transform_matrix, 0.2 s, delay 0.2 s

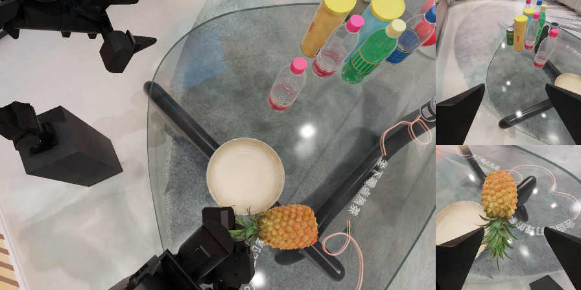R 341 -207 132, 60 -18 -77, -39 -92 -9, 86. L 352 245 291, 79 -1 -62, -3 -100 -1, 86. Camera 331 -120 776, 9 20 -98, 90 -43 0
right matrix: 0.695 -0.389 0.605 0.341 -0.353 -0.917 -0.184 -0.207 0.626 -0.086 -0.775 0.132; gripper: 0.086
left matrix: 0.617 -0.030 0.787 0.352 -0.031 -0.999 -0.015 0.245 0.787 -0.015 -0.617 0.291; gripper: 0.086

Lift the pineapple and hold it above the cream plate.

right matrix: 0.682 -0.366 0.633 0.324 -0.392 -0.914 -0.105 -0.169 0.617 -0.177 -0.767 0.093; gripper: 0.072
left matrix: 0.617 -0.031 0.787 0.352 -0.030 -0.999 -0.015 0.245 0.787 -0.015 -0.617 0.291
